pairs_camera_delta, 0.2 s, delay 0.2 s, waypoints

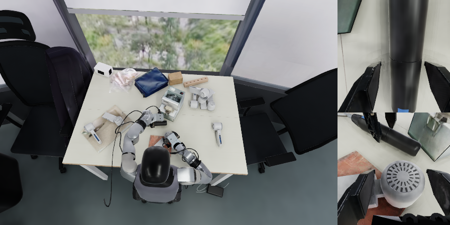R -4 147 1200, -48 -48 73, 81 -57 16, 66. L -109 74 1282, 12 36 92, 8 93 -37, 52. Camera 1176, 2 -49 -87

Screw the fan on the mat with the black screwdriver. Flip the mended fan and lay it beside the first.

R: position x=+1 y=+1 z=+5 rotation rx=+0.4 ry=+0.4 rz=-0.2 grip=+1 | L: position x=+0 y=+4 z=+3 rotation rx=-0.3 ry=-0.5 rz=+0.3 grip=-40
